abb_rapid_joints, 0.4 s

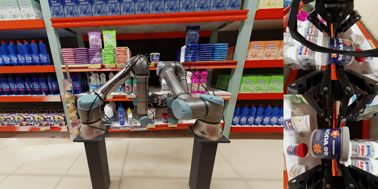R joints 100 -31 148 -285 -106 94, 438 -210 -36, 97 -11 -21, 21 -3 98, 16. L joints 21 -37 127 -258 -59 -102, 461 -95 -35, 78 -60 -19, -21 4 -98, 15. Camera -559 14 277, 97 4 -25, 4 -100 -2
T_ROB_R: MoveAbsJ [100.3,-30.9,148.3,-284.6,-106.4,94.4], vmax, fine, tool0;
T_ROB_R: g_MoveTo 15.6;
T_ROB_L: MoveAbsJ [21.1,-36.6,127.5,-258.4,-59.0,-102.0], vmax, fine, tool0;
T_ROB_L: g_MoveTo 15.1;

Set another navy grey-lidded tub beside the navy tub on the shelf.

T_ROB_R: MoveAbsJ [101.7,-56.8,153.0,-263.5,-103.6,93.7], vmax, fine, tool0;
T_ROB_R: g_MoveTo 15.1;
T_ROB_L: MoveAbsJ [19.3,-53.7,134.4,-247.7,-53.8,-103.5], vmax, fine, tool0;
T_ROB_L: g_MoveTo 15.5;
